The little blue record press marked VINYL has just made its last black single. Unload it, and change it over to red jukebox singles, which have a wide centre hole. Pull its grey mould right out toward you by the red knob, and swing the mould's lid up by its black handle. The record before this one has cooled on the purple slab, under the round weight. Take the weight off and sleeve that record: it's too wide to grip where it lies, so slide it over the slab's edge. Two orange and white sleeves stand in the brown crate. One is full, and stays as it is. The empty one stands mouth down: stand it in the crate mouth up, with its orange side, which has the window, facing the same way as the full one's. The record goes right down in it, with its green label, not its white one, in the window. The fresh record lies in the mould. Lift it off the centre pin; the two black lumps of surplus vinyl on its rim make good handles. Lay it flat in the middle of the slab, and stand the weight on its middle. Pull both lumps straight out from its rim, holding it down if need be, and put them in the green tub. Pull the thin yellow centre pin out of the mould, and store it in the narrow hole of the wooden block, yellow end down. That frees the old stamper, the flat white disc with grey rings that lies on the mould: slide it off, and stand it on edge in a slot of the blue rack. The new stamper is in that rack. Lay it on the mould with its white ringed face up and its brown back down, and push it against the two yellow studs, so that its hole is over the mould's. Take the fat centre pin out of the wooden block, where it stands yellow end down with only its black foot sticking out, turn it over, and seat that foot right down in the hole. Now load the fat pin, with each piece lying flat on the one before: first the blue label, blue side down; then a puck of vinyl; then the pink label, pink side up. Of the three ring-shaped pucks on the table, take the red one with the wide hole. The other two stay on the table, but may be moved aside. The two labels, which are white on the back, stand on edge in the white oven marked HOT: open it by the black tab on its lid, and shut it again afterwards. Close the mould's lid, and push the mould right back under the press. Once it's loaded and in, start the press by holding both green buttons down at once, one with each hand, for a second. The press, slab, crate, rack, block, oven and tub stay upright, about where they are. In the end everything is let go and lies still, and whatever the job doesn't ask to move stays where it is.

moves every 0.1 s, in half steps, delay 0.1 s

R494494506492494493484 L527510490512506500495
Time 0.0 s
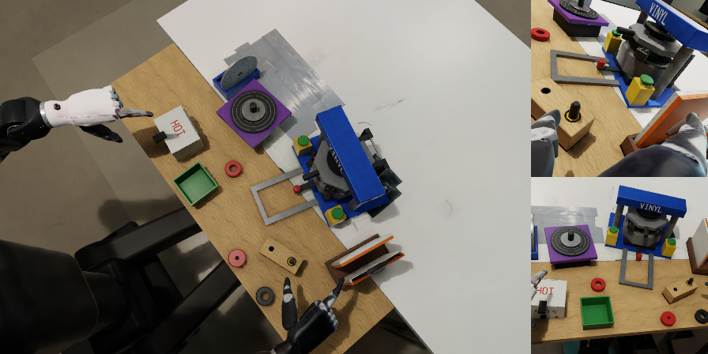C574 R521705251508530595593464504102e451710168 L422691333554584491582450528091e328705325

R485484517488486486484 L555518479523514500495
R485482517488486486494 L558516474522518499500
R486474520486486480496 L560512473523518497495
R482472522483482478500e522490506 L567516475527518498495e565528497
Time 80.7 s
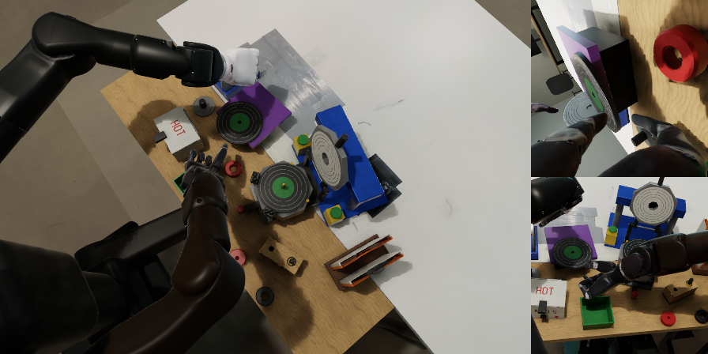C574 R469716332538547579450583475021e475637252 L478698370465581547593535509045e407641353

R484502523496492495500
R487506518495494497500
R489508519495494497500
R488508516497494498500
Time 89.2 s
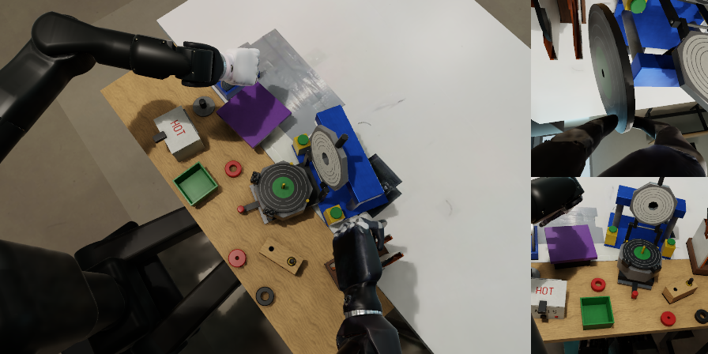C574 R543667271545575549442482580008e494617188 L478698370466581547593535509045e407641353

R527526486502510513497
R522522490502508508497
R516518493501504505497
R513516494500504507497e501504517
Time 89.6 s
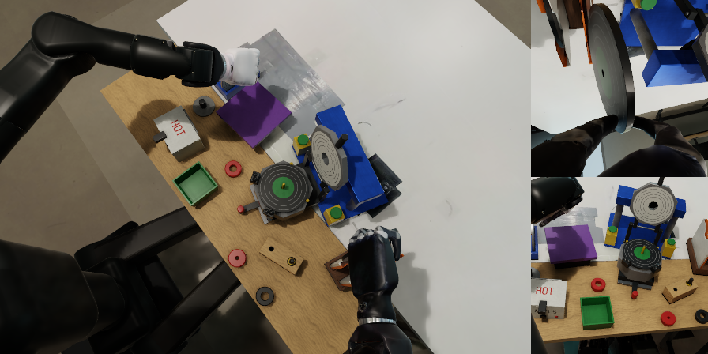C574 R548669268543576548448478583008e495620189 L478698370466581547593535509045e407641353

R512514496500504507497e501502517
R511512497498502503497
R509508501502502504497
R511512497502504504497
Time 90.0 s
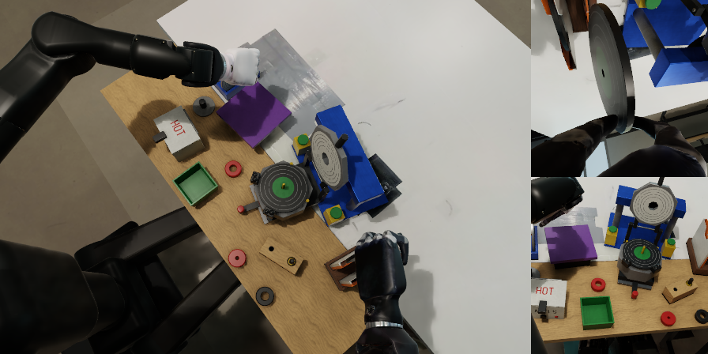C574 R551670267542577547452475584008e495621191 L478698370466581547593535509045e407641353

R507514497
R500510500e500498512
R496506502e498494511
R496504502
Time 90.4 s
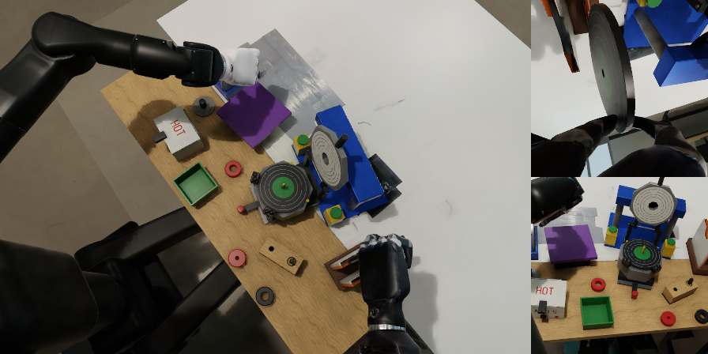C574 R552673265541578546454474585008e496622192 L478698370466581547593535509045e407641353

R497498505
R497498505
R498502503
hold
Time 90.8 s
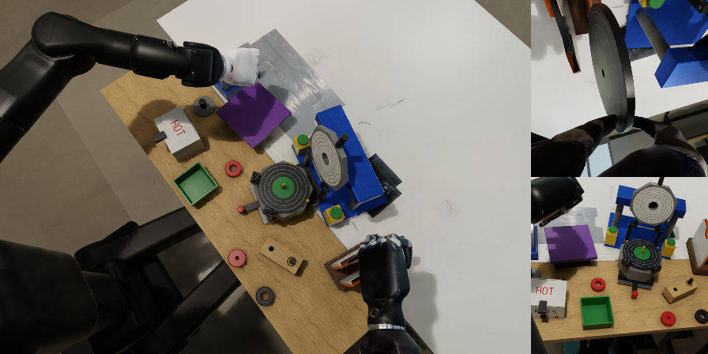C574 R552672266542578547453474585008e496621192 L478698370466581547593535509045e407641353

hold
hold
hold
R503506499509490505497
R503512499517480510497
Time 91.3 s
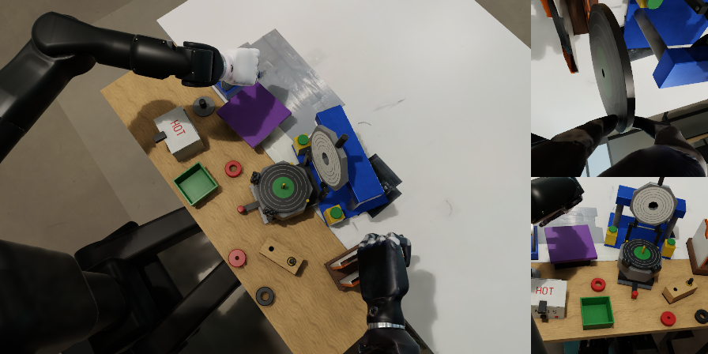C574 R551671267539576552450470581008e496623193 L478698370466581547593535509045e407641353

R509524493511486509497
R506532494
R498520499
R497508501
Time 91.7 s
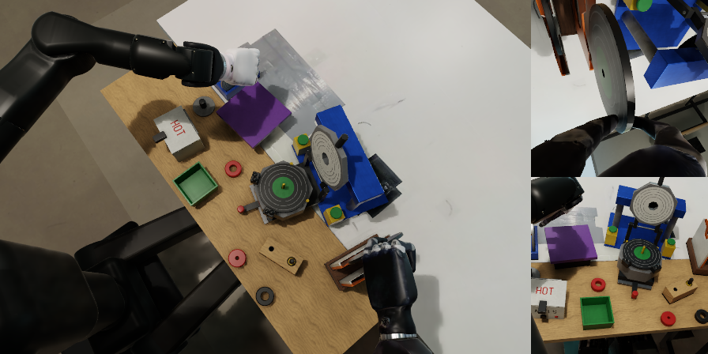C574 R552673266533575557447465577008e497630196 L478698370466581547593535509045e407641353

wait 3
R499504497
R498504496
R499506497
R501508498
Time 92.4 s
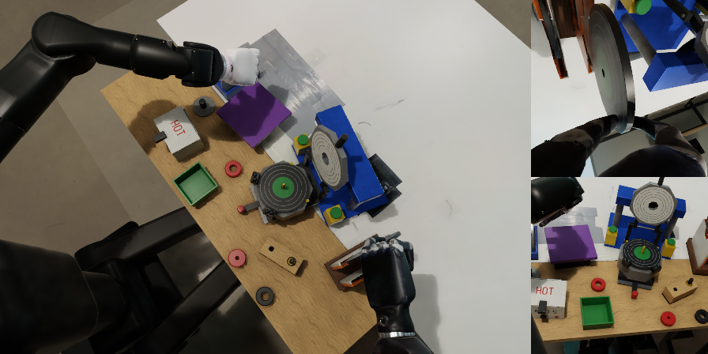C574 R552674267532575558446464576008e497630196 L478698370466581547593535509045e407641353

R502510497
R501512498
R501512498
R501512498
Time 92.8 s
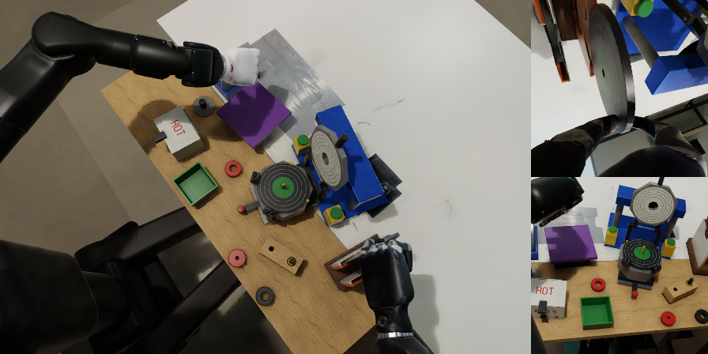C574 R552676266532575557447465577008e497631196 L478698370466581547593534509045e407641353

R500514500
R502516501
R502516501
R499516502
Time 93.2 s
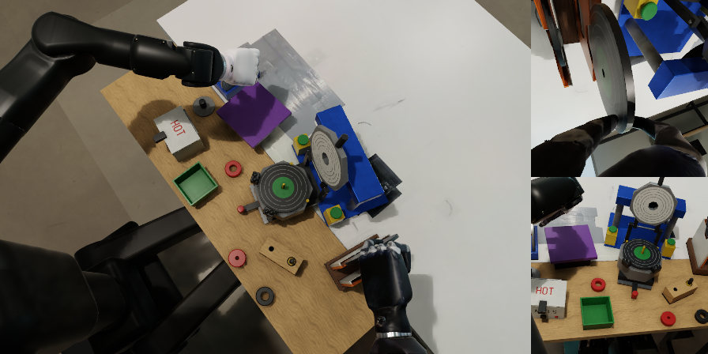C574 R552678266532576557447465577008e498633196 L478698370466581547593535509045e407641353

R499516502e501514491
R499514502
R502516497
R501520494
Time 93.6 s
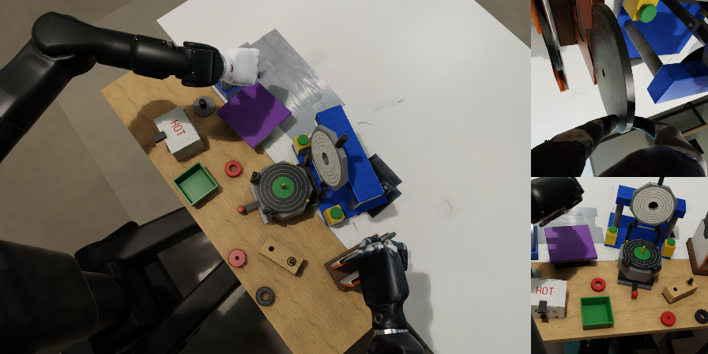C574 R552680266532575558446464576008e498635196 L478698370466581547593535509045e407641353

R502516497
R500516500
R500516500
R500516500
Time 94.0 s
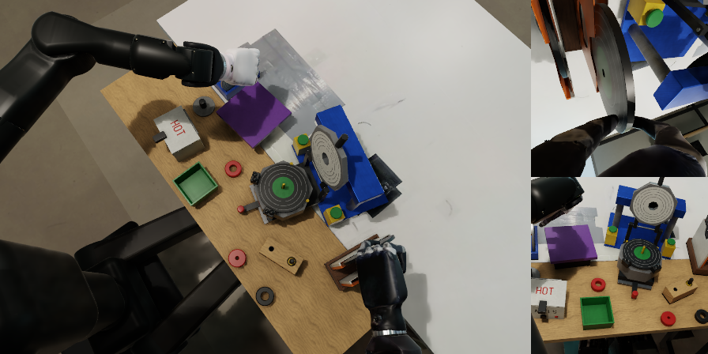C574 R552683266532576557447465577008e498637196 L478698370466581547593534509045e407641353

R500516500
R499516502
R499516502
R499514502
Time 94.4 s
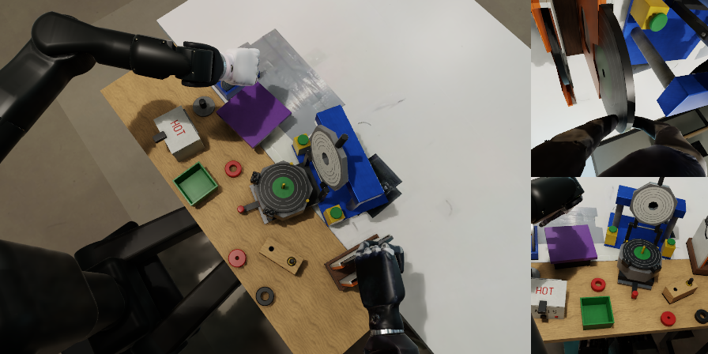C574 R552686266532576557447465577008e498639197 L478698370466581547593534509045e407641353

R500516500
R500514500
R500516500
R499516502
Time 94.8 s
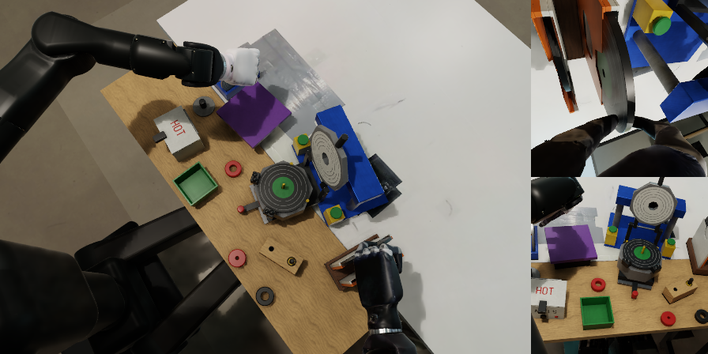C574 R552688266532576557447465577008e498641198 L478698370466581547593534509045e407641353

R499516502
R499516502
R499516502e499518495
R499514502e500516493
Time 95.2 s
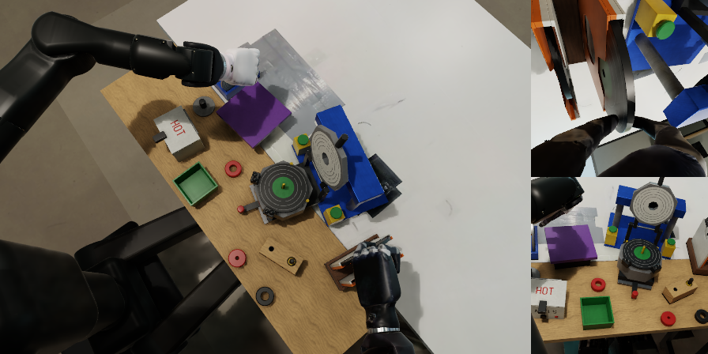C574 R552691266533575557446465576008e498644198 L478698370466581547593534509045e407641353

R501516498
R500520496
R498518499
R499518502
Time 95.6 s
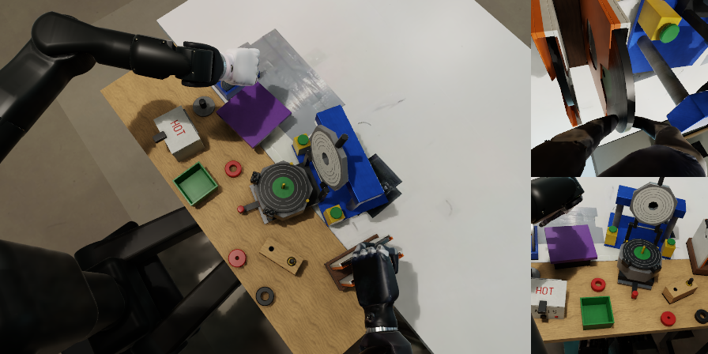C574 R552694266533575557447465577008e498647198 L478698370466581547593534509045e407641353

R499518502
R497516501
R497516501
R500516500
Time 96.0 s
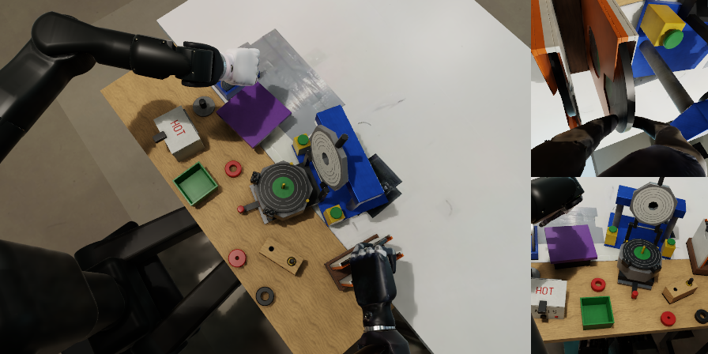C574 R552696266532575557447465577008e497649199 L478698370466581547593534509046e407641353

R499516502
R497518501
R497518501
R500516500
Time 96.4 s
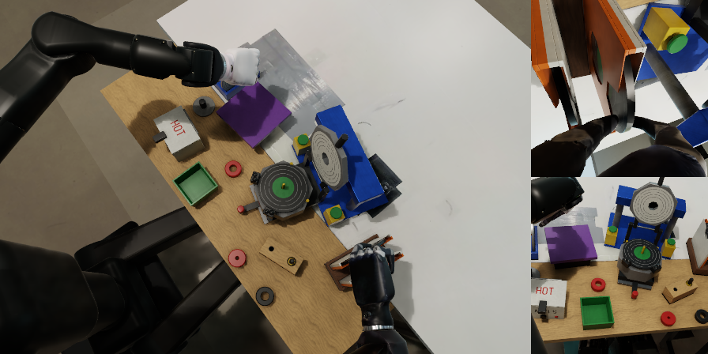C574 R552699266533575557447465577008e497652200 L478698370466581547593534509046e407641353

R499516502
R497518501
R497516501
R497512501
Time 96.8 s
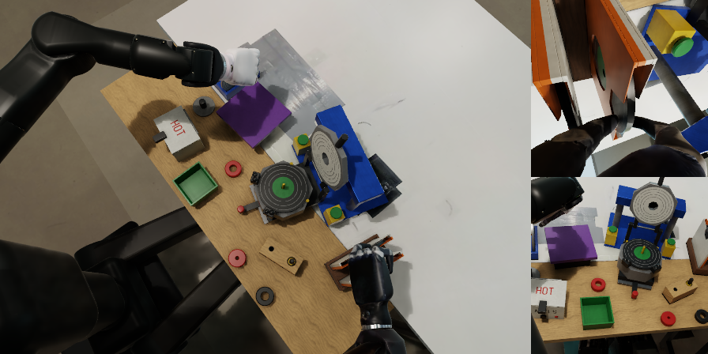C574 R553700266533575558446465577008e496654201 L478698370466581547593534509046e407641353

R497510498
R497510498
R497510498
R497510498
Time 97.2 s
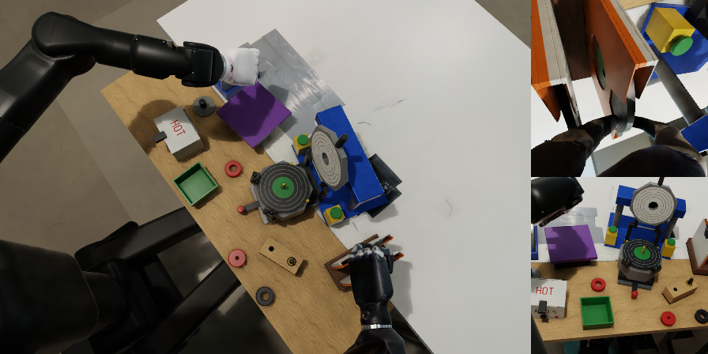C574 R553700266533574558447464577008e496655201 L478698370466581547593534509046e407641353

R500500500500500500498
hold
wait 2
R500500500500500500514
R500500500500500500514
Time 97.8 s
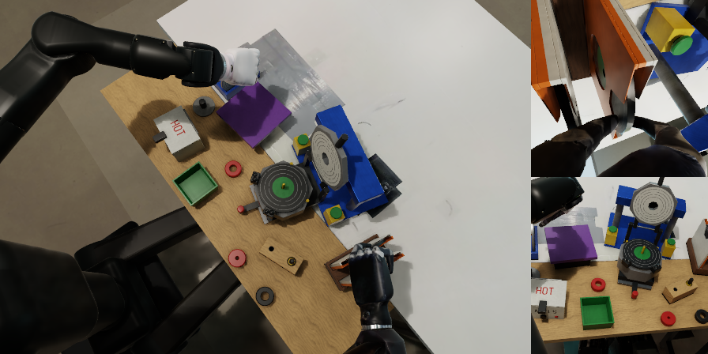C574 R553700266533574558446464576008e496655201 L478698370466581547593534509046e407641353

R501502498500500500508
hold
hold
hold
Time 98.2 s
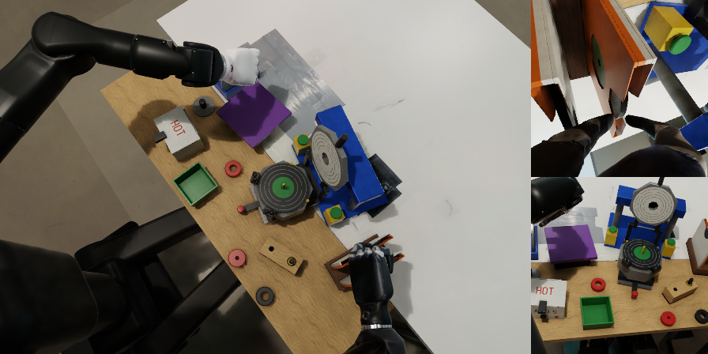C574 R553700267533574559446464576011e496655200 L478698370466581547593534509046e407641353

R491490495
R483476490
R481468484 L520486482502506497500
R492456481 L540472464504514493500
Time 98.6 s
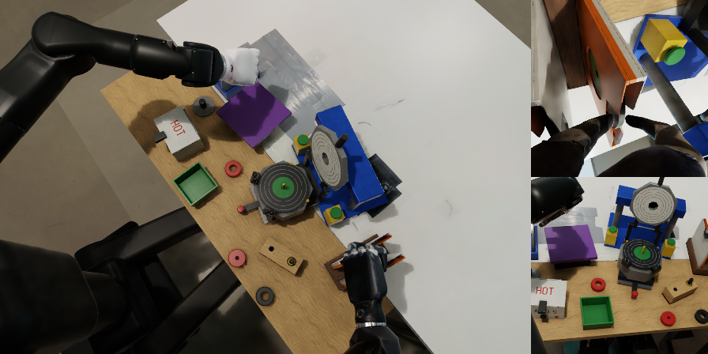C574 R548701266531576557447465577011e497651195 L479698369466581547594534508046e408641352

R498450487 L551464454505518491500
R500460496 L554464448503520490500
R504470500505502496500 L554464448503520490500
R507478504 L554464448504522489500
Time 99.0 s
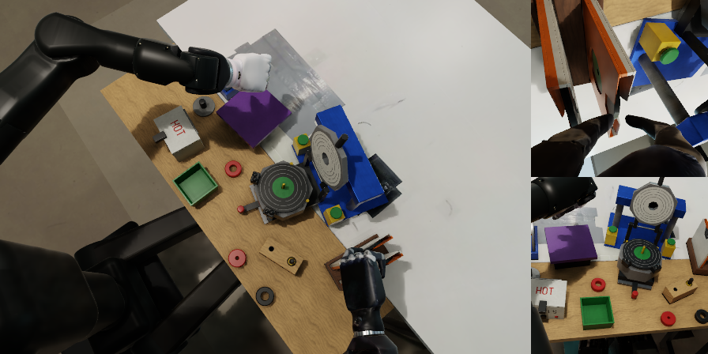C574 R547697263532576556447465577011e497647190 L488691361476582552596529499046e412638350

R504480505 L539474463504516493500
R506480506 L537476462504516493500
R507480504 L544474454506518490500
R504484505 L553470443504522489500
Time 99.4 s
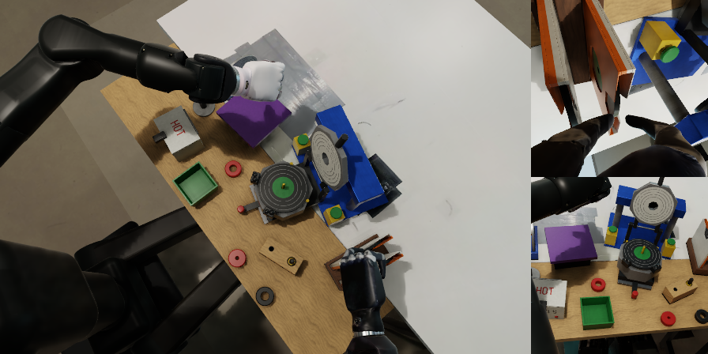C574 R548696264532576557447465577011e497646189 L496686354487581557597523489046e415637347

R501490503 L546478432505522487500
R502494501 L537486427508520486500
L529496424507520488500
L524502421509520489500
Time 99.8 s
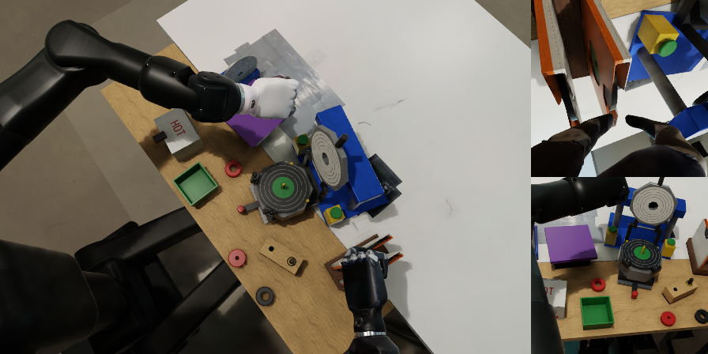C574 R548695264533575557447465577011e497646189 L503683341502579562596515477046e419637343

L518508420509518489500
L513512417509516489500e519532484
L507512446504510493500e512528488
L505516445501510494500
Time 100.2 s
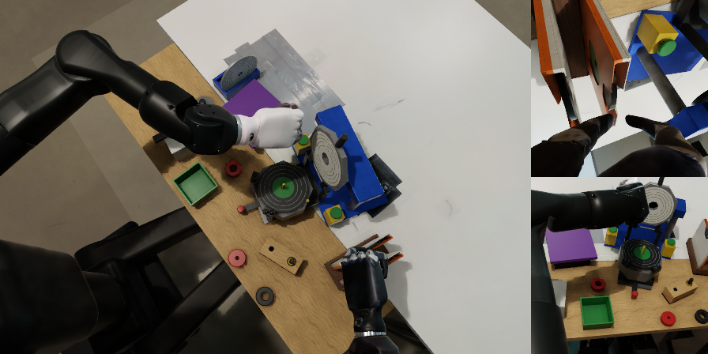C574 R548695264533575557447465577011e497646189 L507683327515574565594510467046e422639340

L507510437506512490500
L510512422509516489500
L504514442505512496500e516534481
L501518447505510496500e513544482
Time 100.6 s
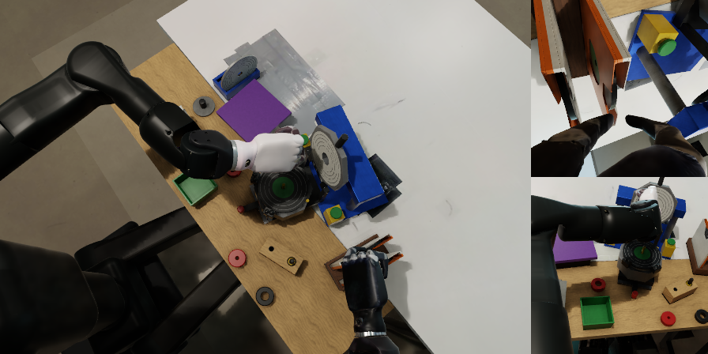C574 R548695264533575557447465577011e497646189 L509684316525569568592505461046e425643337

L499524436505510491500
L497532424508512491500
L487540420509512493500
L477546430508508495500e511568469
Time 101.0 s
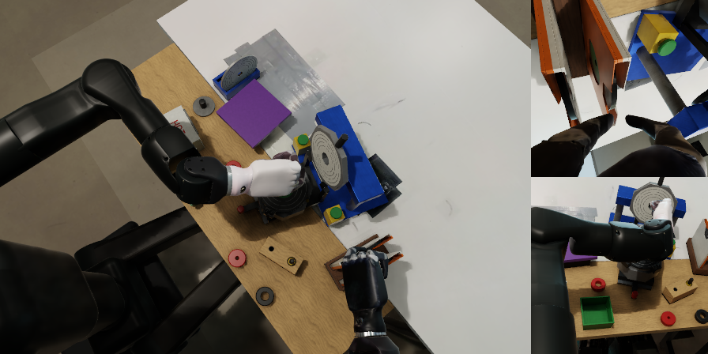C574 R548695264533575557447465577011e497646189 L508687305534563570590501456046e428651333

L470552433508506495500e507582469
L465562435507504497500
L464562436507504497500
L467554443505504499500e496578465
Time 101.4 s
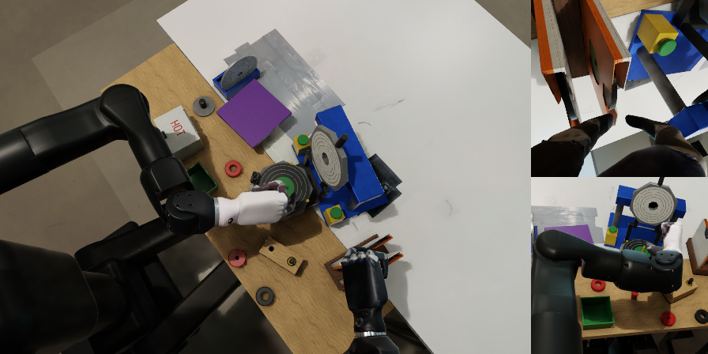C574 R548695264533575557447465577011e497646189 L503696295539556574589499454046e429663327

L476540458504504500500e489576472
L477540465502502501500
L478534471
L482526471503500499500
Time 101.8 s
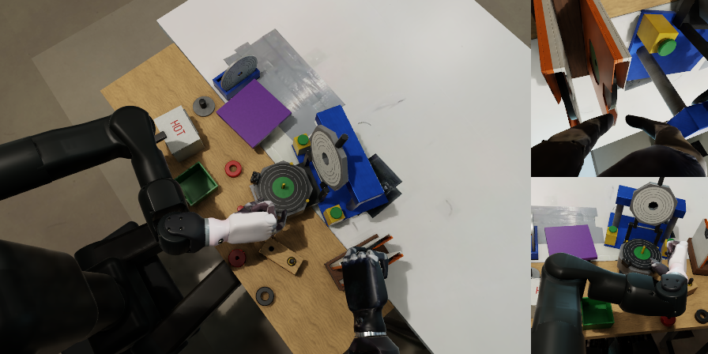C574 R548695264533575557447465577011e497646189 L499702288540553575588500453046e428674322

L486522477e483558478
L488518481e477562479
L486524485497500501500
L489520484
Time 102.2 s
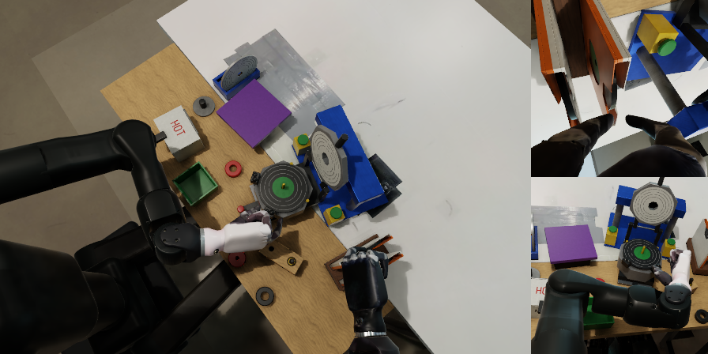C574 R548695264533575557447465577011e497646189 L497705285541551576588500453046e426681319

L490514485
L490512485502500501500e485536482
L491512488e482538483
L493510491
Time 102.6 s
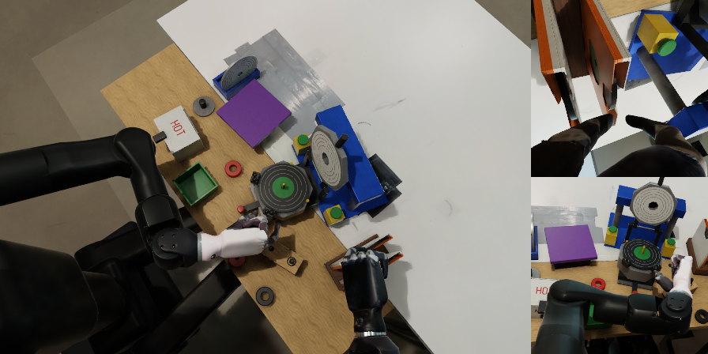C574 R548695264533575557447465577011e497646189 L496707283541549576588501452046e424686316

L495506497
hold
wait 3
L507506509
L512512519
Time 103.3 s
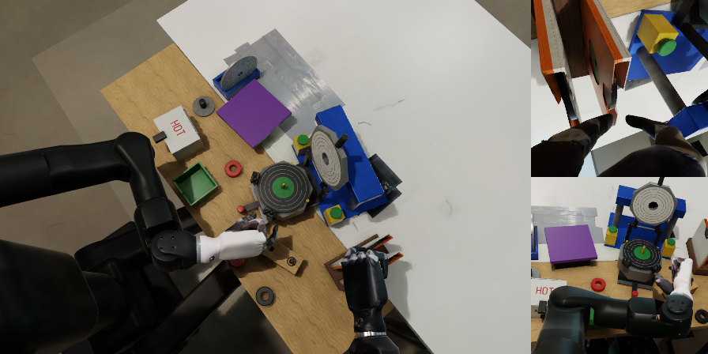C574 R548695264533575557447465577011e497646189 L495707282541550576588500452046e423688316

L516518528
L515520533e479522508
L510516529e477526503
L505514519
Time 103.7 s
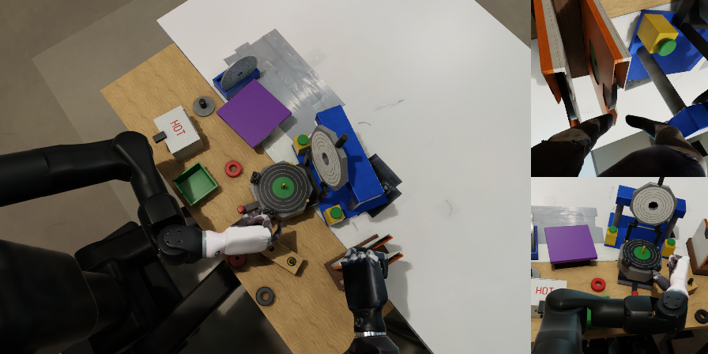C574 R548695264533575557447465577011e497646189 L498710286542550576587500451046e421690316

L500510512
L500504507
L501502505501500498460
L501502505501500498460
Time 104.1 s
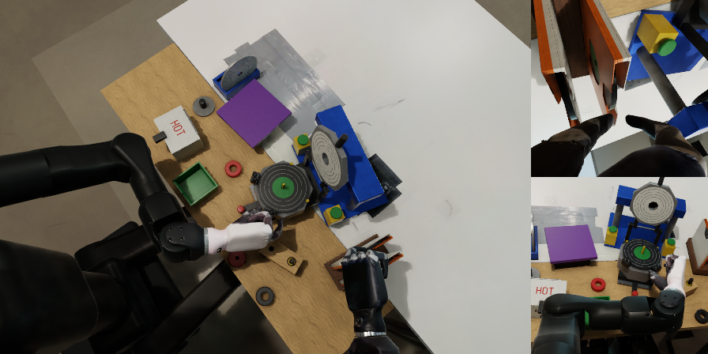C574 R548695264533575557447465577011e497646189 L498710287542550576588500452027e420692316

L501502505500500500476
L500502504500500500481
L501502503500500500481
L501500503500500500481
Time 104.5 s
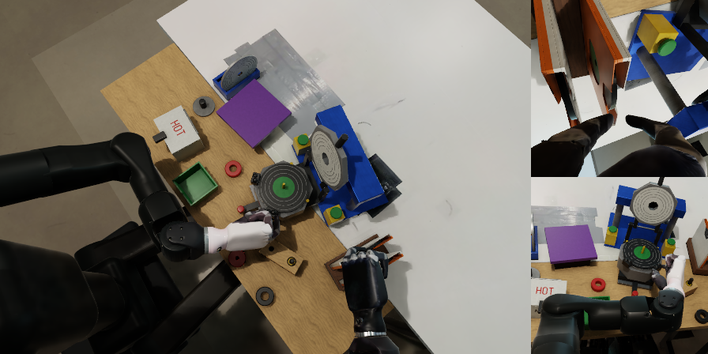C574 R548695264533575557447465577011e497646189 L499711287542550576587500451025e420691317

L499484502
L500466500
L500452500
L503446499e508494495
L504446498e505498491
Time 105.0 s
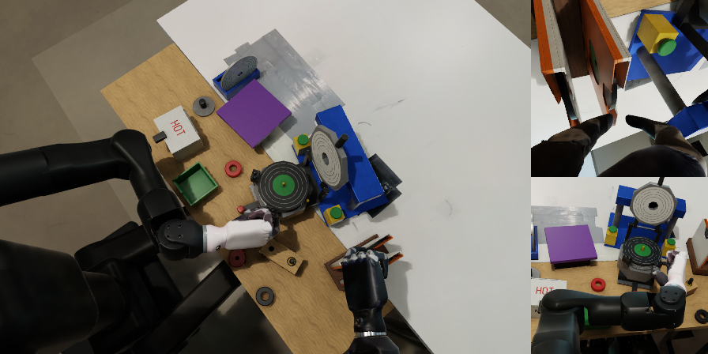C574 R548695264533575557447465577011e497646189 L498704288542550576587501451025e421689317

L501450498
L499468497
L500480496
L499494495
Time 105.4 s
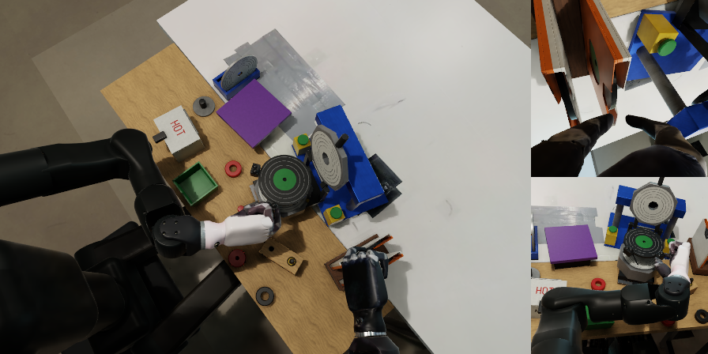C574 R548695264533575557447465577011e497646189 L499699289541550576588500452025e422688317

L500496496
L500494496
L500494496
L500496496
hold
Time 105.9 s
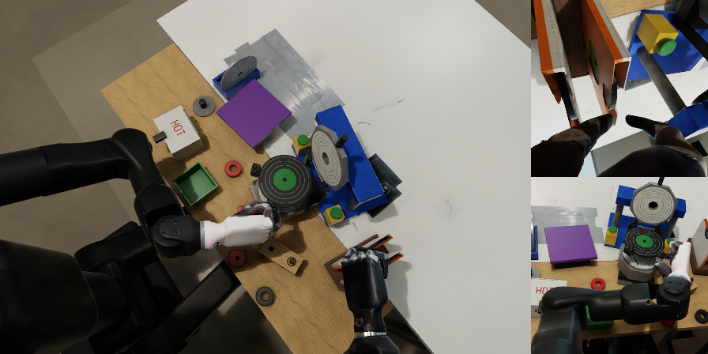C574 R548695264533575557447465577011e497646189 L499698288541550576588500452025e422688318

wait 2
L493486524502494489490
L484472551502486480490
L482474557501484479490
L481490568499482486490e459538515
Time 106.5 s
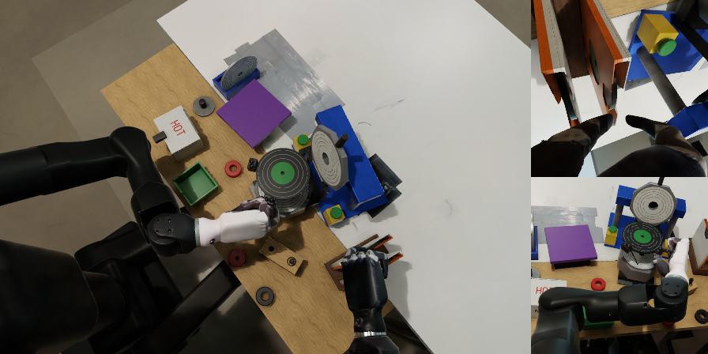C574 R548695264533575557447465577011e497646189 L497693294542545579590492457025e419690319

L480496572498482485490e451548508
L475506576497482486490
L475518576497478493490
L477522577496474495490e459542494
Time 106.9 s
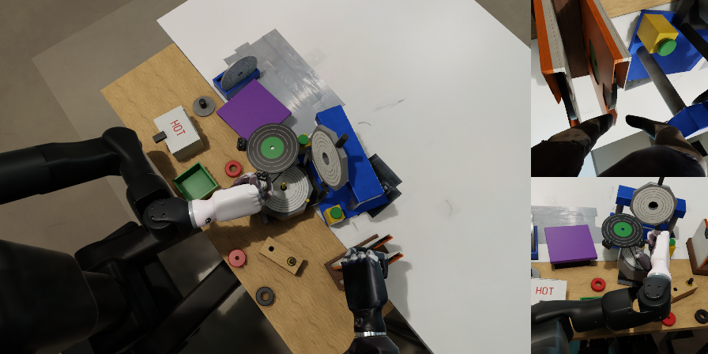C574 R548695264533575557447465577011e497646189 L493693307536542583593483469025e412696321

L480522572496474495490e462546482
L476534572495474501490
L477534566496476502490
L478526571497476501490e472530485
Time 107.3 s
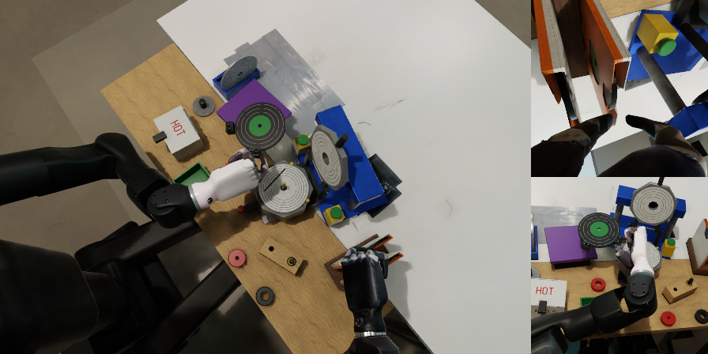C574 R548695264533575557447465577011e497646189 L490696320522544587597481485025e407702320

L484534574497470505490e484528472
L491548569494466510490
L499538537495478509490
L512528523498480508490e520508456
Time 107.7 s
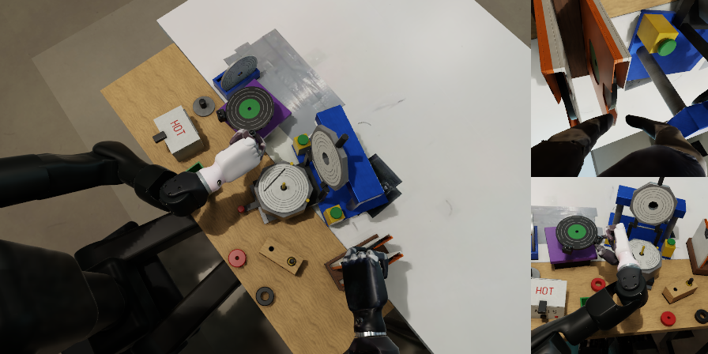C574 R548695264533575557447465577011e497646189 L487702332505546589599485502025e405705316

L519528518498478511490e530504446
L523538509495482513490
L515522502498490508490
L514510504500492504490
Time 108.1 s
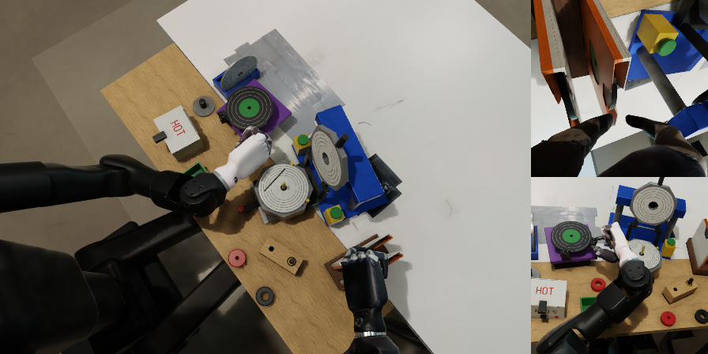C574 R548695264533575557447465577011e497646189 L490708336489547588598493516025e411704309

L513512505500490504490e521494473
L513512505499490506490e522492471
L513514501499492506490
L513510501500494504490
